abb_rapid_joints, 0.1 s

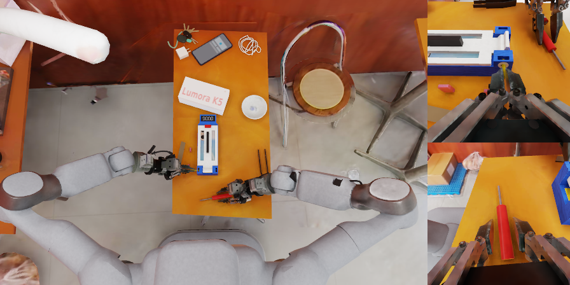R joints 36 30 -112 117 45 6 -23, 261 -53 12, -11 73 -67, 99 15 0, 32. L joints -38 -39 112 -104 -61 -18 26, 362 49 42, -1 -82 -57, -100 1 0, 5. Camera 118 -30 1391, 25 0 -97, -1 -100 0
T_ROB_R: MoveAbsJ [36.0,29.9,-112.4,116.5,45.5,6.0,-23.3], vmax, fine, tool0;
T_ROB_R: g_MoveTo 31.5;
T_ROB_L: MoveAbsJ [-38.4,-39.5,112.3,-104.1,-60.7,-18.0,25.8], vmax, fine, tool0;
T_ROB_L: g_MoveTo 5.2;

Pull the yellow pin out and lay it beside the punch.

T_ROB_R: MoveAbsJ [38.8,24.8,-112.8,122.5,46.6,0.9,-19.4], vmax, fine, tool0;
T_ROB_R: g_MoveTo 31.9;
T_ROB_L: g_MoveTo 0.0;
